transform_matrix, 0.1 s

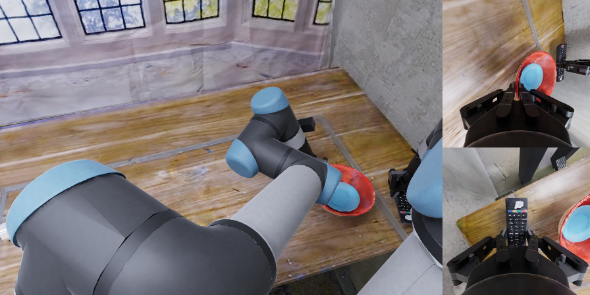R 388 -560 76, -1 0 -100, 43 90 -1, 44. L 487 -333 90, -28 -42 -86, -47 -72 51, 6. Camera 110 30 793, 61 -18 -77, -29 -96 0
right matrix: -0.904 0.426 -0.011 0.388 0.426 0.905 -0.004 -0.560 0.008 -0.008 -1.000 0.076; gripper: 0.044
left matrix: 0.833 -0.474 -0.284 0.487 -0.553 -0.718 -0.422 -0.333 -0.004 0.509 -0.861 0.090; gripper: 0.006

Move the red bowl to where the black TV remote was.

right matrix: -0.904 0.427 -0.011 0.388 0.427 0.904 -0.004 -0.560 0.008 -0.008 -1.000 0.076; gripper: 0.004
left matrix: 0.821 -0.490 -0.293 0.479 -0.571 -0.708 -0.416 -0.368 -0.004 0.508 -0.861 0.070; gripper: 0.000
